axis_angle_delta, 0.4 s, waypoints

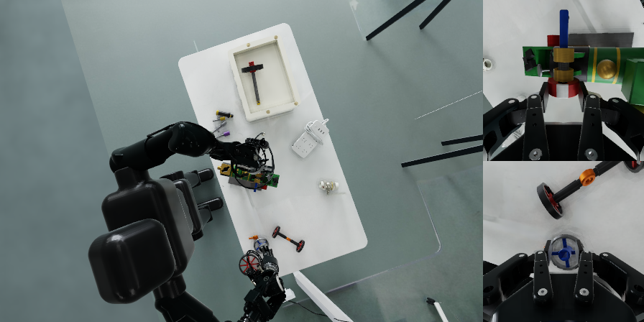R 339 -293 75, 13 28 -95, 21 -95 -25, 39. L 407 67 212, 14 -24 -96, -83 50 -25, 42. Camera 334 84 1414, 1 4 -100, 95 -32 0

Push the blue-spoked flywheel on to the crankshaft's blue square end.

right position: -2.0 0.1 0.9; rotation: -0.68 0.12 0.72 21.8; gripper: 4.0
left position: 0.0 0.0 0.0; gripper: 0.0
